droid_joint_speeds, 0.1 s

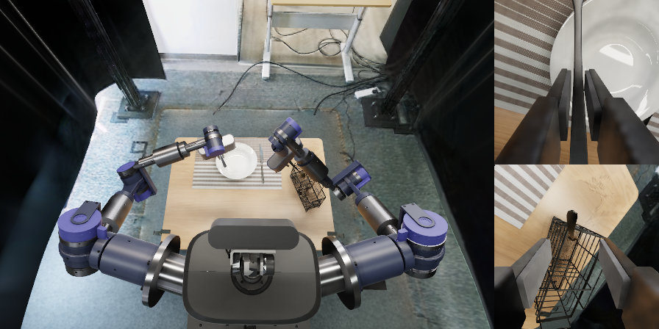R joints 148 -87 -123 -89 9 137 -1, 457 -180 213, 27 -31 -91, 60 -68 41, 40. L joints 34 78 -28 -84 -44 96 -95, 526 137 121, 19 -4 -98, 37 -92 11, 11. Camera -130 15 1315, 46 0 -89, 1 -100 1

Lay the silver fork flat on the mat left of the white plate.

[-0.01, 0.00, 0.00, 0.01, -0.01, -0.03, 0.00, 0.56, 0.06, -0.15, 0.12, -0.14, 0.09, -0.10, 0.29, 0.93]
